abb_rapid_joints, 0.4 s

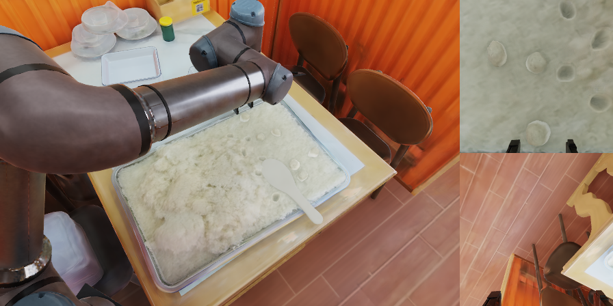R joints 46 -126 109 -95 -71 -42, 377 -365 428, 48 -1 -88, -3 100 -3, 88. L joints 74 -59 82 -113 -91 -72, 689 243 113, 0 -1 -100, -83 56 0, 46. Camera 128 13 795, 48 24 -84, 44 -90 0
T_ROB_R: MoveAbsJ [45.9,-125.8,109.3,-94.8,-71.2,-42.1], vmax, fine, tool0;
T_ROB_R: g_MoveTo 87.6;
T_ROB_L: MoveAbsJ [74.0,-59.0,81.9,-112.8,-90.6,-71.5], vmax, fine, tool0;
T_ROB_L: g_MoveTo 46.2;

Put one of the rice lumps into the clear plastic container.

T_ROB_L: MoveAbsJ [73.3,-57.1,83.7,-116.3,-90.6,-72.2], vmax, fine, tool0;
T_ROB_L: g_MoveTo 46.7;
